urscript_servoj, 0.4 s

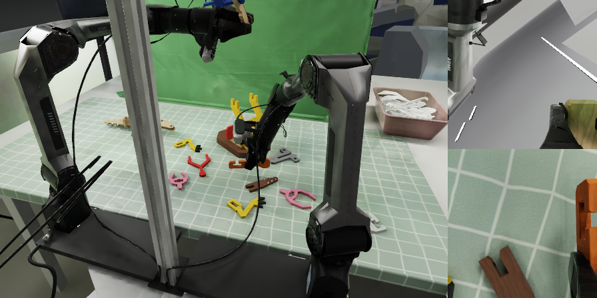R joints 25 109 -68 25 53 -97, 291 -75 41, -8 32 -94, 96 29 2, 8. L joints -24 93 -89 -89 63 -55, 298 -50 421, 7 -100 -3, 79 3 61, 24. Camera -390 -207 531, 81 25 -54, 29 -96 0
servoj([0.4345, 1.8970, -1.1805, 0.4387, 0.9234, -1.6978]) # right
rq_move(235) # right
servoj([-0.4183, 1.6201, -1.5557, -1.5491, 1.1048, -0.9601]) # left
rq_move(194) # left

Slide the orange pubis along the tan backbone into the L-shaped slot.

servoj([0.4606, 1.7237, -1.2280, 0.2963, 0.8909, -1.2793]) # right
rq_move(255) # right
servoj([-0.3020, 1.4513, -1.4402, -1.5973, 1.0652, -0.8576]) # left
rq_move(255) # left
